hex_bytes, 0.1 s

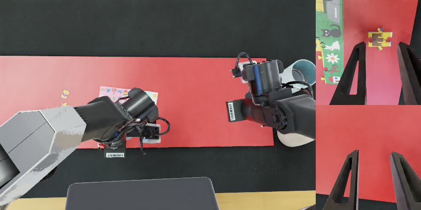R 265 769 154, -4 97 25, 98 -1 19, 30. L -35 824 79, 1 100 1, 1 1 -100, 28. Camera 852, 8 98 19, 100 -8 0

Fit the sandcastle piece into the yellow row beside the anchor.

800800800800800800B107F1806827800800800B4F
